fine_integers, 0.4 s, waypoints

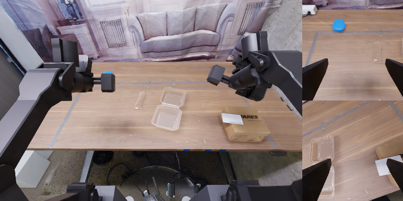R 349 -263 259, 58 -5 -81, -37 -91 -20, 86. L 355 246 284, 76 -1 -65, -2 -100 -1, 86. Camera -64 31 633, 68 0 -73, -1 -100 -1
34887,-26262,25855,-28421,6558,-9280,8591,35506,24579,28424,28485,-368,13160,8600

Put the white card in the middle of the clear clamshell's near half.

34477,-27874,23967,-26905,13166,-6091,8240,35506,24579,28424,28485,-368,13160,8600
